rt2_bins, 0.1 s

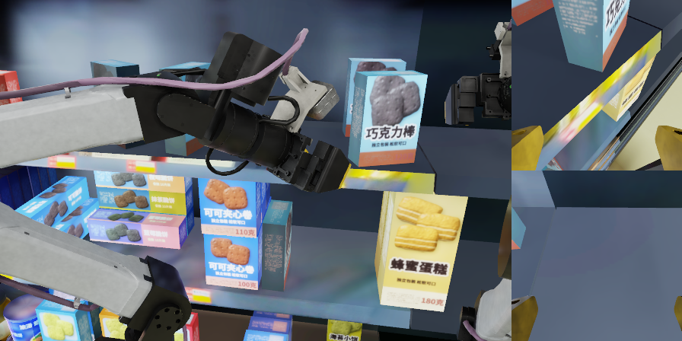R 274 -248 319, 84 3 -55, 4 -100 0, 94. L 159 7 272, 61 -65 -46, -73 -68 -2, 75. Camera -401 4 487, 91 15 -38, 16 -99 0

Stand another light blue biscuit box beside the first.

0 128 128 128 128 128 128 0 136 127 134 128 128 120 50
